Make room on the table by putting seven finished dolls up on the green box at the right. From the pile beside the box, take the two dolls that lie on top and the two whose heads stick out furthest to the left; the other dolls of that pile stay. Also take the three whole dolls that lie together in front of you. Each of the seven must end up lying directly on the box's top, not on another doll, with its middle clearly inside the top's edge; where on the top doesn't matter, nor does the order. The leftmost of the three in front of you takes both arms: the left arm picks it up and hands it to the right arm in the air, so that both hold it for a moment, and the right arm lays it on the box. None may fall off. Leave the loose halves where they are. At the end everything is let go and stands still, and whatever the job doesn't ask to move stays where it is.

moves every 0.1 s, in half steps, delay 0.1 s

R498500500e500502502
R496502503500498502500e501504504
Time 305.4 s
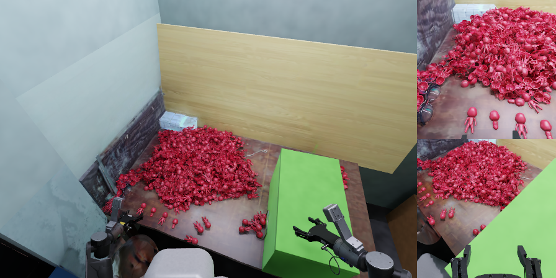C545 R587700335462559571590504544070e599708226 L403765377518560578597500477071e409753251

R491504508e502510508
R486508513503494504500e505514513
R481508516503492506500e504520520
R477510521503492507500e507524525
R472508524503490507500e508526529
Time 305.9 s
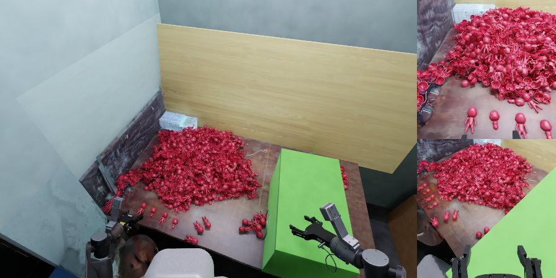C545 R584702338457557570587506548070e599711229 L403765377518560578597500477071e409753251

R466510527503488507500e509528535
R459508530503486507500e508530541
R451508532506484509500e509530545
R445506533505482507500e507528549
R442504536505480505500e509526555
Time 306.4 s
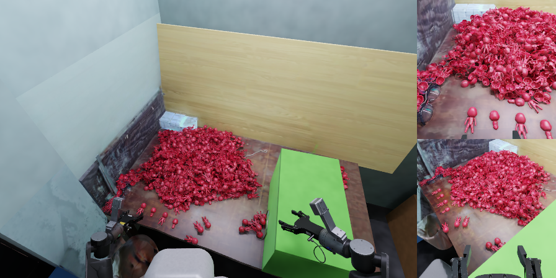C545 R574705345446552566581510558070e601718238 L403765377518560578597500477071e409753251

R435500535505478505500e510524561
R431498534507478503500e508522564
R427496532506476501500e509516568
R422496531506476497500e509510569
R422494529507476495500e510504571
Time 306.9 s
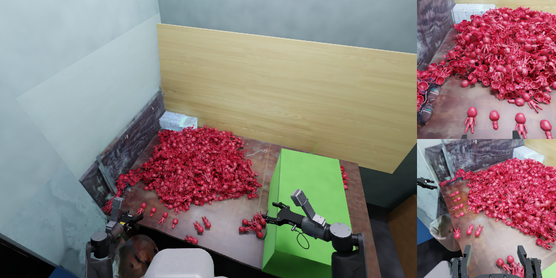C545 R559706352434548558570510571070e603723251 L403765377518560578597500477071e409753251

R424492527507476493500e510498571
R425494523506476491500e510492571
R428494520508476486500e509486569
R432496517507478484500e509480568
R438498514507480482500e508472564
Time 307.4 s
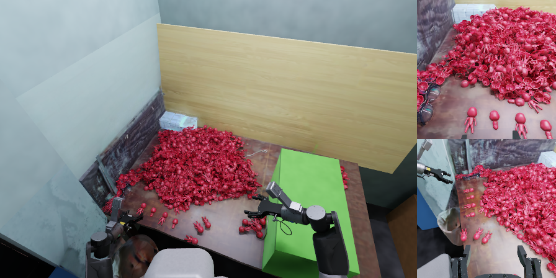C545 R539706358427552544552502585070e605721269 L403765377518560578597500477071e409753251

R446500515508482480500e509466559
R454502513508484476500e509462555
R464506513507486474500e507458549
R472508512507488474500e508454541
R482510512507490474500e508452533
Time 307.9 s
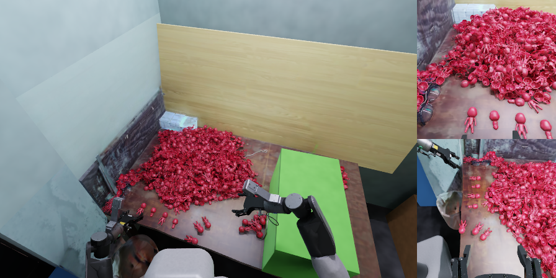C545 R528709361431563537540490591070e607714282 L403765377518560578597500477071e409753251

R495510515507494474500e509450527
R505510517507496474500e508450521
R514512518507500474500e509450515
R521512516507502474500e508452509
R530512519507502474500e509454502
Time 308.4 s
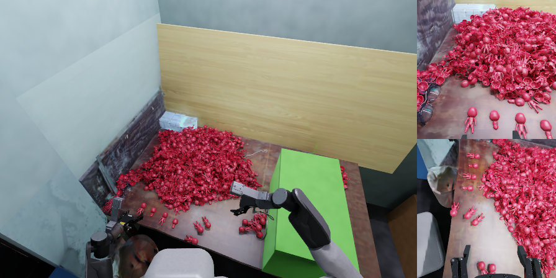C545 R527713364447576537531477592070e609701288 L403765377518560578597500477071e409753251

R536510518506504477500e508456498
R542508516504506479500e507460495
R546506518504508481500e506464491
R550506515504508481500e508468486
R552504514505510483500e507472484
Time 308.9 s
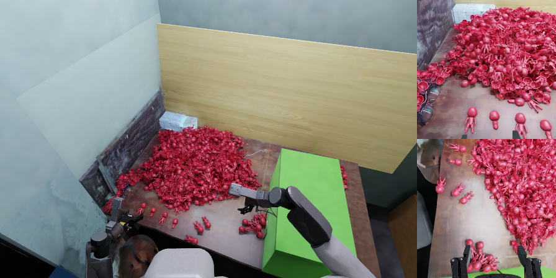C545 R535717367462583541529469590070e611692288 L403765377518560578597500477071e409753251

R549504513503510485500e507476482
R549504511504510487500e505478483
R549502511504510489500e504482481
R547502509502510489500e504486481
R542502506502508491500e503490483
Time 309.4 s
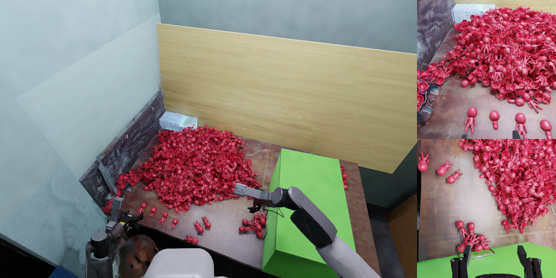C545 R548720370478586545532463587070e613686283 L403765377518560578597500477071e409753251

R538500505503508493500e505492483
R535502503501508496500e503494483
R529502503501506496500e504496487
R525500503501506496500e502498489
R519500502e502498491
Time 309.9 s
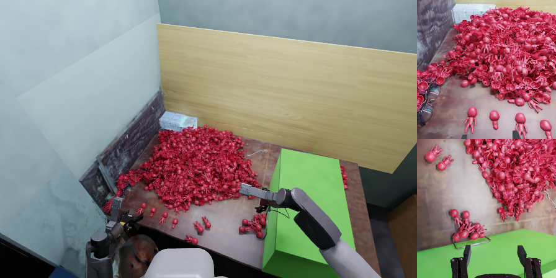C545 R556721371485587547535460585070e613685280 L403765377518560578597500477071e409753251

R515500501e500500492
R510500500502502500500e501500494
R506500499e502500498
hold
hold
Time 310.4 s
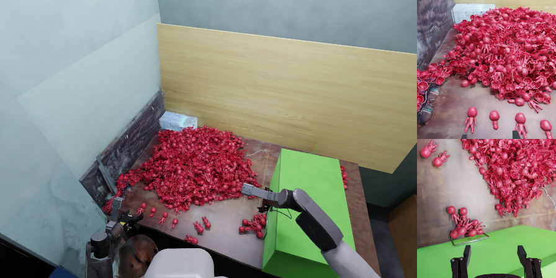C545 R559721371487587548536459584070e614685279 L403765377518560578597500477071e409753251

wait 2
R496510503496500501500e498498511
R485536507486500503500e494496530
R470572512474500505500e488492555
R460608512462500505500e478490578
R459638508454504503500e468488596
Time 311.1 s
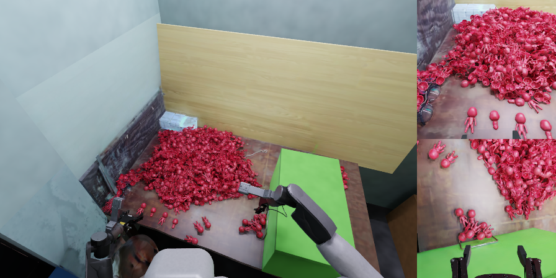C545 R555731373484592537538471588070e611684286 L403765377518560578597500477071e409753251

R465658501448508496500e453488607
R480670490448510486500e440490613
R501666484451512477500e428492612
R525656481457512468500e416494606
R546634487466512460500e411496597
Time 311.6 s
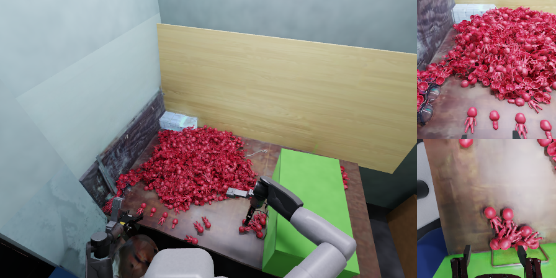C545 R550769371494600496546506589070e599681310 L403765377518560578597500477071e409753251

R560606497476512458500e408498583
R567576508486510458500e413498568
R564550516493506463500e424500551
R550528519496504470500e440502536
R532514516500502480500e461502522
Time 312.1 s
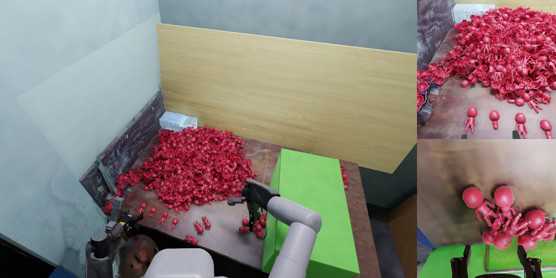C545 R564790371524595479556504583070e580681327 L403765377518560578597500477071e409753251

R512504508500500492500e481500510
hold
hold
hold
hold
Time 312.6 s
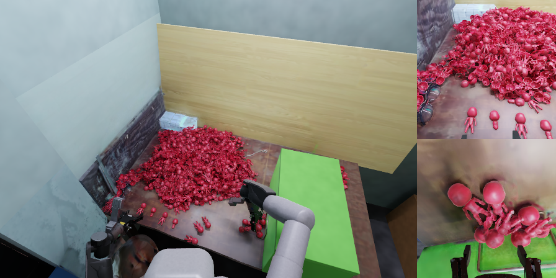C545 R567792372530593479556500583070e575681330 L403765377518560578597500477071e409753251

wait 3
R500502500500500500471
R502504500500500500471
R504506499500500500480
R506508497
R506510497
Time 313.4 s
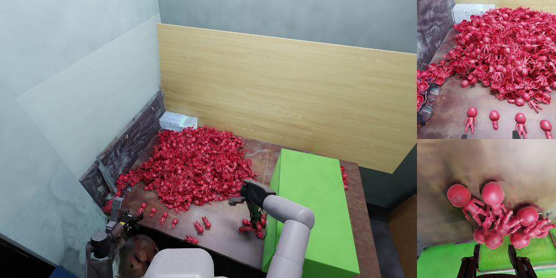C545 R567792372530593479556500583042e575681330 L403765377518560578597500477071e409753251

R506510497
R506510497e513516493
R506508497e515516493
R503510493
R505508495
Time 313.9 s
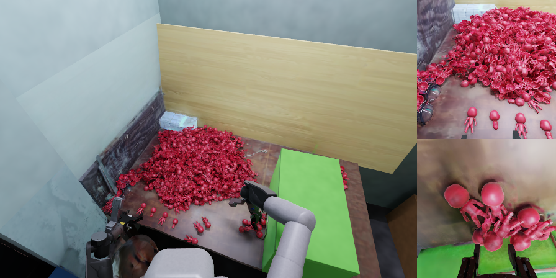C545 R568794372530593479556500583042e577684329 L403765377518560578597500477071e409753251

R506508497
R506508499
R504508499
R504508497
R504508497
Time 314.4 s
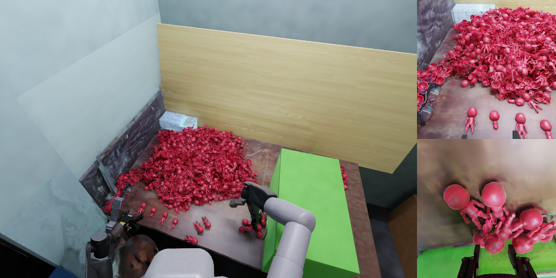C545 R568795371530593479556500583042e577685329 L403765377518560578597500477071e409753251

R506508497
R504508497
R504506499
R504504499
hold
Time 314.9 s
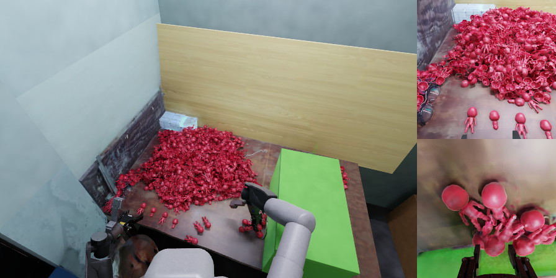C545 R569796371530593479556500583042e577685329 L403765377518560578597500477071e409753251

hold
hold
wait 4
R500500500502498500460
R500500500502498500460
R498500498500500500471
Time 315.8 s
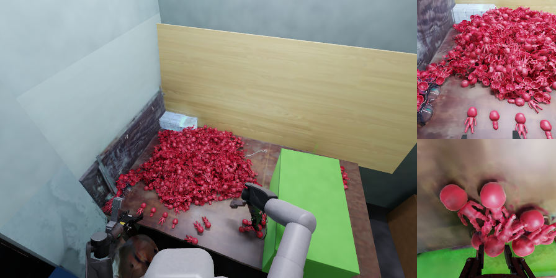C545 R569797371530593480556500583027e578685329 L403765377518560578597500477071e409753251

R500500500500500500477
R500500500500500500477
R498500500500500500477
R493480505
R487462509
R487442519502492500490
R490434522502484498490
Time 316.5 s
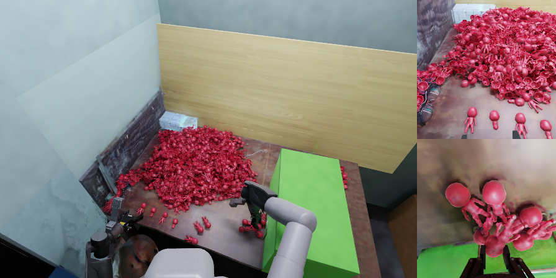C545 R568792372530593479556500583024e577682329 L403765377518560578597500477071e409753251

R495426527504472497490
R499422529504464497490
R503418528504462497490
R503418528504462497490e514452479
R503418528504462497490e522460475
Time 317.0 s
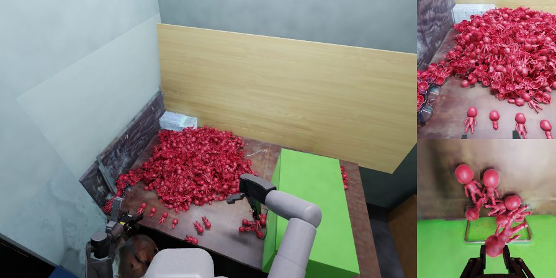C545 R567775378536593490531498595024e577668327 L403765377518560578597500477071e409753251

R501422524502462502490
R501422526504462499490
R505420527504464497490
R505420526504462497490
R507418527504462499490e528474466
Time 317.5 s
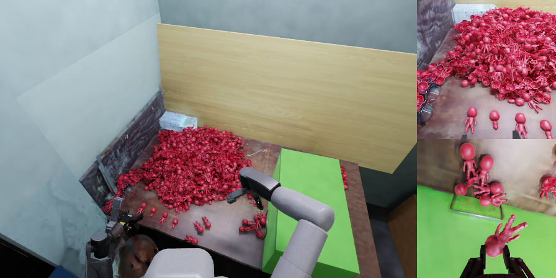C545 R568756384539592505496496600024e580658321 L403765377518560578597500477071e409753251

R507420525504462499490e532482465
R501422526504464501490
R503420526504464499490
R509416527504464497490
R515420524504462497490
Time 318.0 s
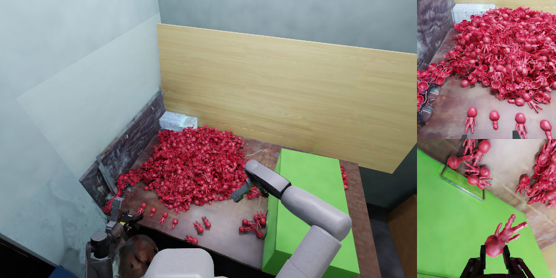C545 R569739390536591518465495594024e585652313 L403765377518560578597500477071e409753251

R521424523504462499490e534498463
R528428519504466499490e538506462
R532432518504468501490
R546428518504466501490
R560424517504466499490
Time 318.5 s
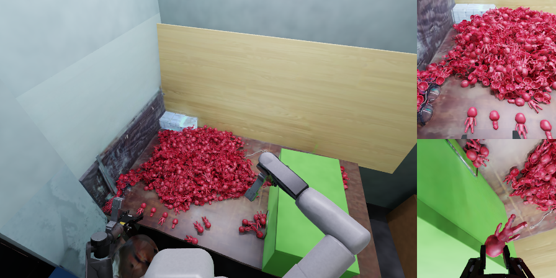C545 R574721395530590531436495576024e592651305 L403765377518560578597500477071e409753251

R560438513504476501490
R551454509504482501490
R527476505502490502490
R509490502
hold
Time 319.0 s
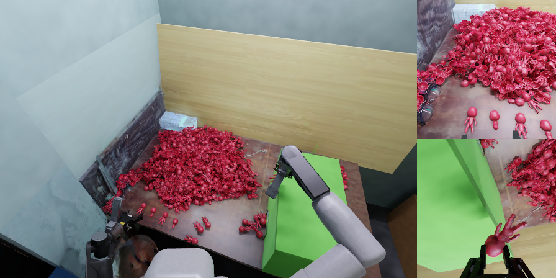C545 R586709397523590538421495561024e598653298 L403765377518560578597500477071e409753251

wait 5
R505500505502498500490e504502497
R519504513506490499490e511512492
R536512518507480497490e521522484
R547524513507472497490e528532478
R552536504504468497490e532540474
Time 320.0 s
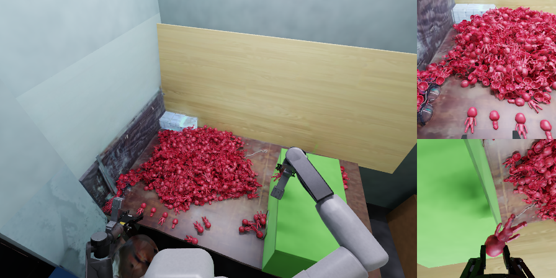C545 R590709401519587545414493550024e601655296 L403765377518560578597500477071e409753251

R551546488498470498490e531542472
R544550477494474499490e528540474
R534548473494480499490e520532478
R523534479494488499490e513522485
R510516488e505510495
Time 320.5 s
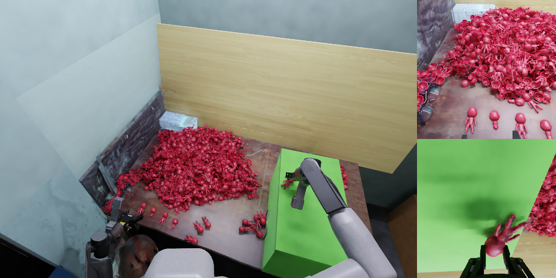C545 R600719398510588547404495529024e607664290 L403765377518560578597500477071e409753251

R503510495
R504510497
R504510497
R503510495
R503510495
R503510495
R503508495
R503508495
R503510495498502500520
R503510495498502500520
R503508495498500498517
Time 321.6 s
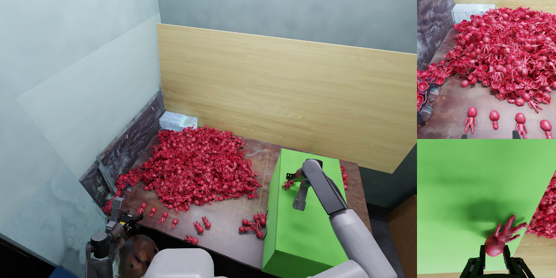C545 R601719397509588547404495528032e607665289 L403765377518560578597500477071e409753251

hold
hold
hold
hold
R499484496
R498470488
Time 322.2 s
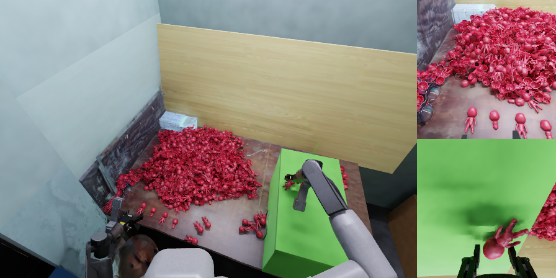C545 R601720396509589546404496528042e607665289 L403765377518560578597500477071e409753251

R480448492502506502500
R465438497502512502500e495490507
R458444506504512499500e489488516
R454462513502512502500
R473484507500508500500
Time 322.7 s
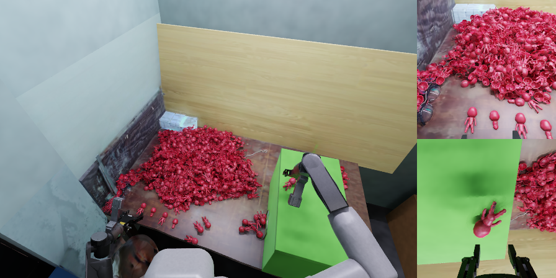C545 R595709395512588546407494536042e606662290 L403765377518560578597500477071e409753251

R491492504
hold
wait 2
R496502503e500500500
R491506506501502504500e497498505
R480514510500506510500e496498509
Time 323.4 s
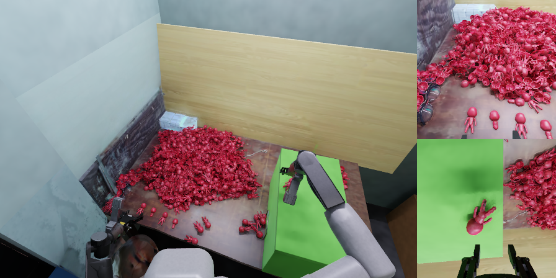C545 R593708396514588545408495538042e605660291 L403765377518560578597500477071e409753251

R470522514499512515500e492496514
R463528519499514518500e490496520
R456534523500518520500e488496523
R454542525498522521500e485496527
R448550528498526523500e482498532
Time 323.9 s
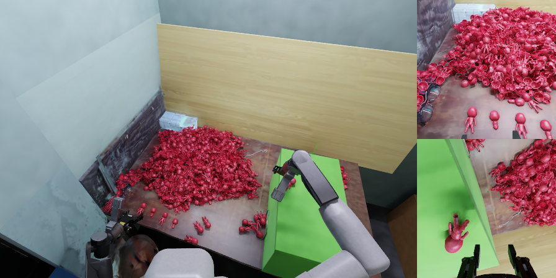C545 R583714401506589544416480550042e602659296 L403765377518560578597500477071e409753251

R449556530499530525500e480500534
R451562530497534525500e477502539
R455568529496536523500e473504542
R459576528496540519500e472508544
R464582523493544518500e470512546
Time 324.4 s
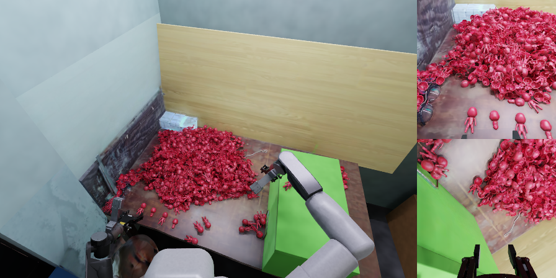C545 R571728408499590543441465573042e597659305 L403765377518560578597500477071e409753251

R469588518493546516500e468516547
R476592513494546511500e466518547
R484598503491548508500e466522545
R495600493489548504500e464526546
R501602484487548498500e464530544
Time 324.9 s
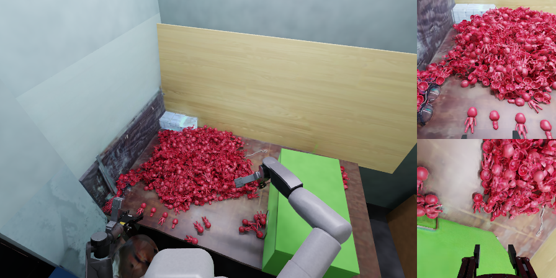C545 R565749412506593537483464592042e589663316 L403765377518560578597500477071e409753251

R505602471489548494500e465532541
R507600460486546492500e466534537
R511594449486542489500e466536535
R513586442485540485500e467536531
R512578435485536485500e468536526
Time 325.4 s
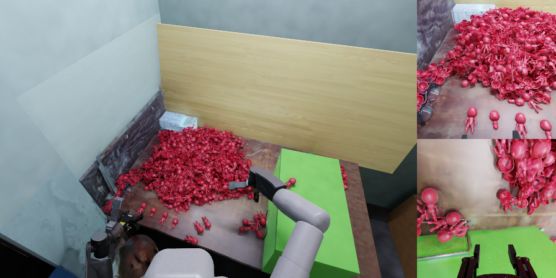C545 R567772403524595520521474594042e581671325 L403765377518560578597500477071e409753251

R512568435485532485500e472534524
R512558435484528483500e473532519
R511546441487522484500e477530517
R508538446489518486500e480524512
R508528456489516488500e483520509
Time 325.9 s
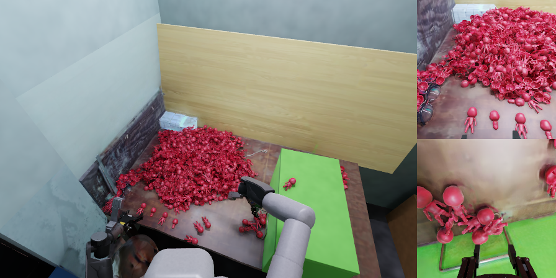C545 R570786388539592501541481589042e575678330 L403765377518560578597500477071e409753251

R504520467492510491500e487516509
R501512482497506494500e494510503
R501504494e498504500
hold
hold
